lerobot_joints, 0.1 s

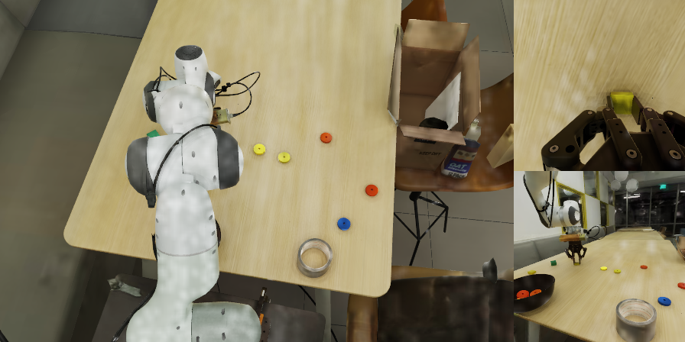R joints 17 40 1 -94 -2 134 -6, 658 208 15, 0 0 -100, -41 91 0, 30. Camera -206 -173 1297, 51 12 -85, 23 -97 0
{"j1.pos": 16.6, "j2.pos": 39.7, "j3.pos": 1.1, "j4.pos": -93.6, "j5.pos": -2.1, "j6.pos": 134.2, "j7.pos": -5.9, "grip.pos": 34}

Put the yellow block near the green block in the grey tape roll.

{"j1.pos": 16.6, "j2.pos": 39.2, "j3.pos": 1.1, "j4.pos": -93.3, "j5.pos": -2.1, "j6.pos": 133.5, "j7.pos": -6.0, "grip.pos": 0}
